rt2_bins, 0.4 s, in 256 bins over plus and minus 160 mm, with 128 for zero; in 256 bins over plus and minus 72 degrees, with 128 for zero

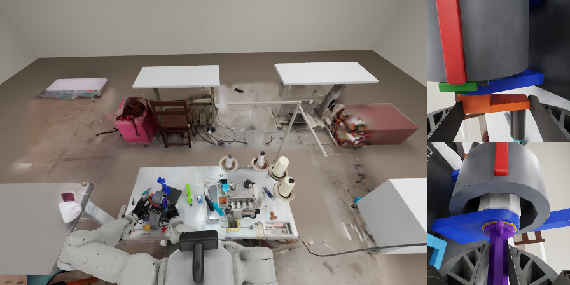R 425 251 77, 86 42 -30, 39 -15 91, 16. L 454 373 64, 85 -33 -41, -38 15 -91, 66. Camera -71 -56 1216, 66 -2 -75, -5 -100 -2

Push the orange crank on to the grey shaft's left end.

0 128 126 128 128 128 127 252 127 126 128 127 128 128 9
